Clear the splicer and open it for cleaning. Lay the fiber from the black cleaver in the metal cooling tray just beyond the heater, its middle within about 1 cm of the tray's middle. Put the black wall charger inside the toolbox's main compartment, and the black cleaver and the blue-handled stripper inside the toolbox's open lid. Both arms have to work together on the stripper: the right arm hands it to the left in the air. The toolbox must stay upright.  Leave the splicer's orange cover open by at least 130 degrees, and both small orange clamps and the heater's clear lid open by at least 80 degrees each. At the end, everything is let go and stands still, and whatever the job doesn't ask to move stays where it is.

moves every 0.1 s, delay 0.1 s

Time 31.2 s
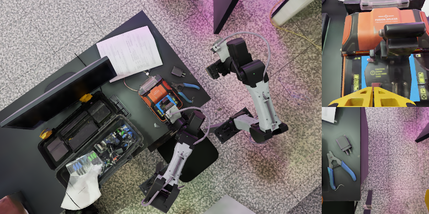C584 R561785325472588538580499561094 L509826277448560561577503563000

L500511502497501498500
L499514499496501499500
L498517498496501499500
L498521498495501499500
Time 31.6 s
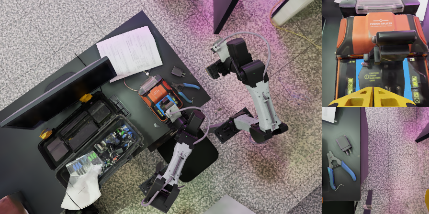C584 R561785325472588538580499561094 L509826278449559563577499563000

L499521497493502499500
L499521496492502499500
L500522495491502499500
L500522495491502499500
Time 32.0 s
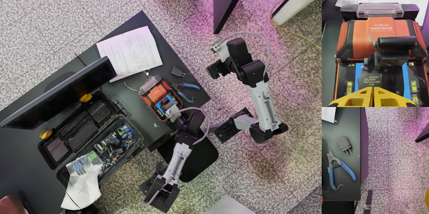C584 R561785325472588538580499561094 L509826279448556564577498564000

L500522495491502499500
L500522495491502499500
L501516494492502499514
L503511492492502499511
L506508492494502500524
L508499497500501501516
L509494500504500502526
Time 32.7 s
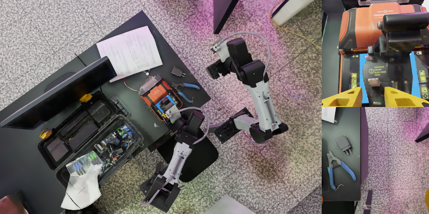C584 R561785325472588538580499561094 L509829276449561561578503563023

L507494499506500504518
L506494500508499506526
L505494500509498506518
L504493500509498507526
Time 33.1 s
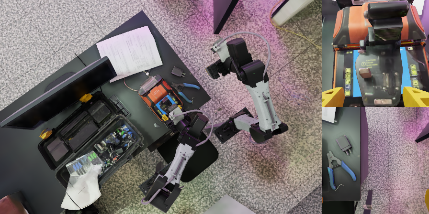C584 R561785325472588538580499561094 L512829276449556565579502561058

L504493500509498507518
L503493500508498506518
L502493501507498506510
L500493501506498504505
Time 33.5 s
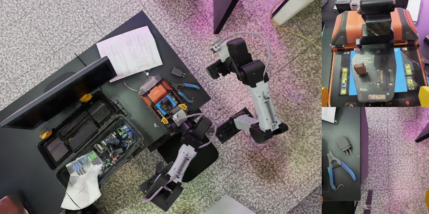C584 R561785325472588538580499561094 L514828276446549568579502561087

L500494501504498503500
L500494501503499502500
L500495501503499501500
L500495501
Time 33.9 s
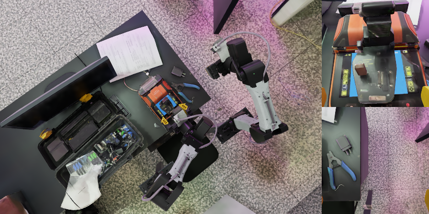C584 R561785325472588538580499561094 L514828276444546569578503562089

L500496501
L501497501
L501498501
L501498501
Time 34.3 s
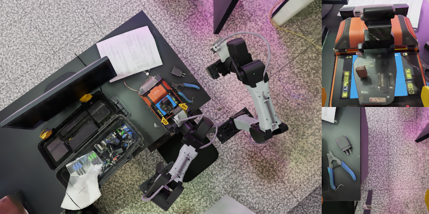C584 R561785325472588538580499561094 L514827276443544569578502563089

hold
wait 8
L500497501499500499491
L500495500497500498491
L499492500495500495479
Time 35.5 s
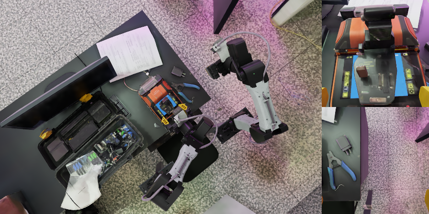C584 R561785325472588538580499561094 L514827275443545569578504563083

L499489501495500492483
L500487502495500490475
L498485502495499490482
L497486502495499490475
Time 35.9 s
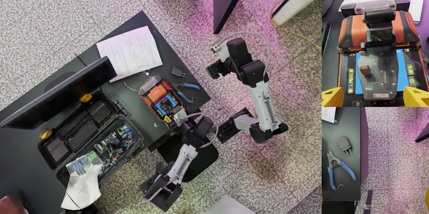C584 R561785325472588538580499561094 L514825274444552565578507562052

L496487502495499489483
L493489505496499490477
L491490508498500492484
L489493510498501495484
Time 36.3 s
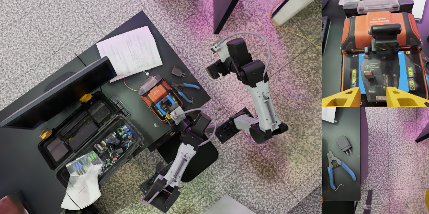C584 R561785325472588538580499561094 L512822275447559561578504563020

L487494511499501497491
L489497511499502497491
L492501509
L494505505
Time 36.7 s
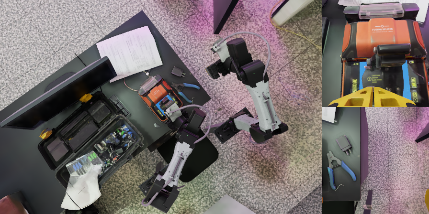C584 R561785325472588538580499561094 L509822278449561560577502564000

L495509502
L495510499
L494510496496501501500
L494510496496500501500
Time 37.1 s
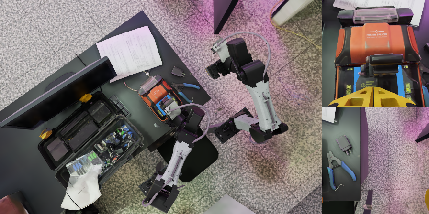C584 R561785325472588538580499561094 L509822280451561562578499562000

L494510496497500501500
L494511496497500501500
L493513496496500501500
L494511498497500501500
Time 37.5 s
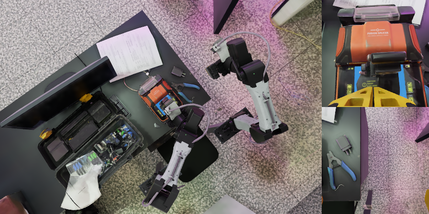C584 R561785325472588538580499561094 L509823280451561562578500562000

L495512499
L496513497497500501500
L497513496496500501500
L499512495497500501500
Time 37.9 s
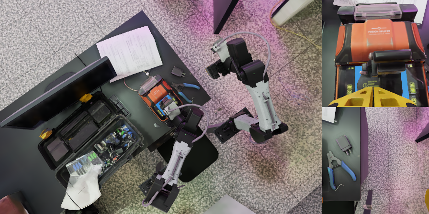C584 R561785325472588538580499561094 L508824280450561562578500562000

L500511494
L501511493
L501510494
L501510494
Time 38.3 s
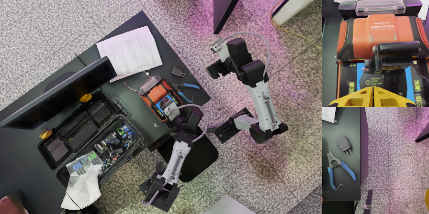C584 R561785325472588538580499561094 L508826279450561561578501563000

L502510494
L501510494
L501510495
L500510496
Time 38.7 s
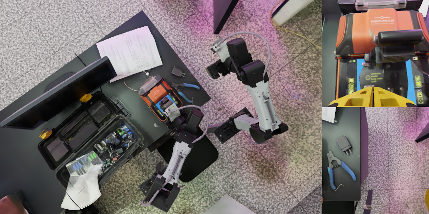C584 R561785325472588538580499561094 L509827278450562561578501563000

L500510496
L500509496
L500507497
L500506497
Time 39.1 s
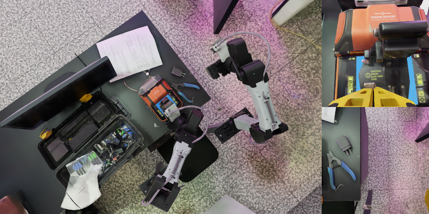C584 R561785325472588538580499561094 L509829278450562561578501563000

L500505497
L500505497
L500505497
L499504498
L499502499
hold
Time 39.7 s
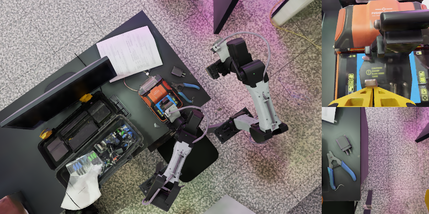C584 R561785325472588538580499561094 L509830277450562560578502563000

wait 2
L502497498
L504493496
L504487495
L504479498
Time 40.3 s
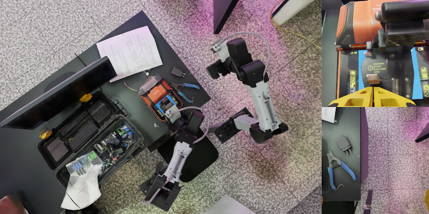C584 R561785325472588538580499561094 L509831276449563559578505562000

L502471504504500497500
L502465510506500496500
L497469515506500496500
L494476517505500497500
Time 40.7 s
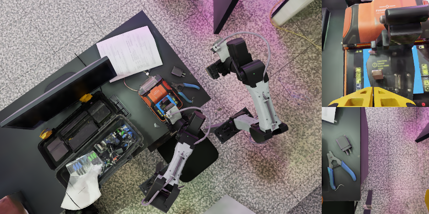C584 R561785325472588538580499561094 L509827275449563558578506562000

L493482515503500498500
L495487514502501498500
L497492513502501497500
L498494511502501497500
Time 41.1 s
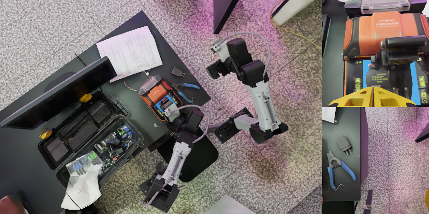C584 R561785325472588538580499561094 L507825278448562559577504563000

L498498509
L498501507
L497503505
L497505503
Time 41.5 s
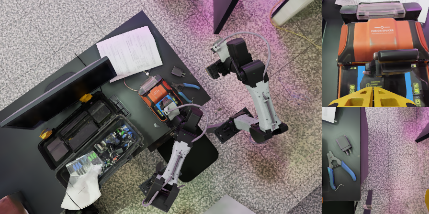C584 R561785325472588538580499561094 L507825280450561561578501563000

L496507502
L496507501
L496505500497501500500
L496505500497501500500
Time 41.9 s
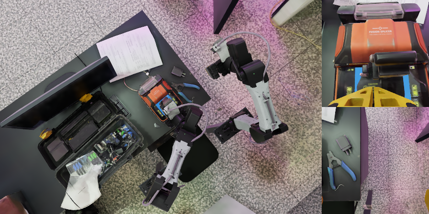C584 R561785325472588538580499561094 L508825281450560562578500563000

L496505500497501500500
L496505499497501500500
L496505499497500500500
L497505499497500499500
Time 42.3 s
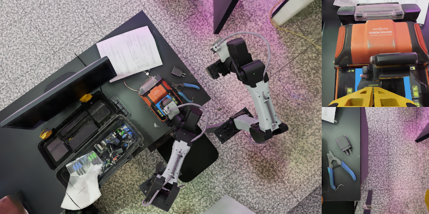C584 R561785325472588538580499561094 L507825281450560562578500563000

L498505499497501499500
L500505499
L502504498
L502503499
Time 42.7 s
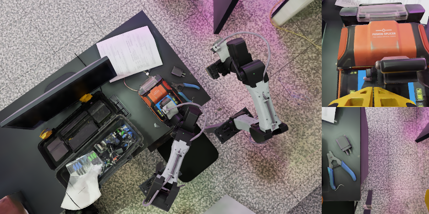C584 R561785325472588538580499561094 L506825281449561561578501563000

L502503499
L502503499
L502503499
L502503499
L502503499
